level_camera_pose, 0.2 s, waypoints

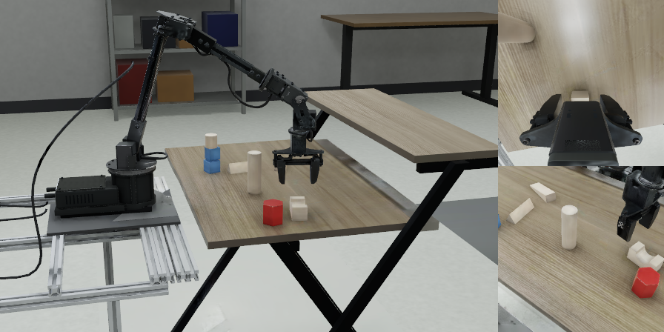R 99 427 1270, 1 100 0, 100 -1 1, 55. Camera 494, 0 30 95, 100 0 0
R525607567501600500600499501055

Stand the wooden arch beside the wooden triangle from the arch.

R524607563500600500600500502056
